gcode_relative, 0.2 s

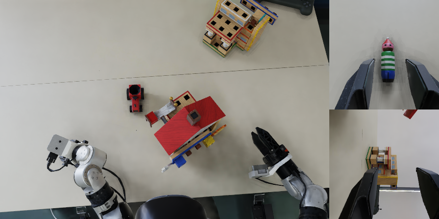R 255 -258 116, 86 51 -2, 2 1 100, 44. L 268 299 22, 30 64 -70, 91 -43 0, 36. Camera 69 12 950, 31 -2 -95, -8 -100 0

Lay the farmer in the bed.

T2 G91 G1 X1.2 Y3.9 Z-4.5 A0.0 B-0.2 C0.0 S37.4
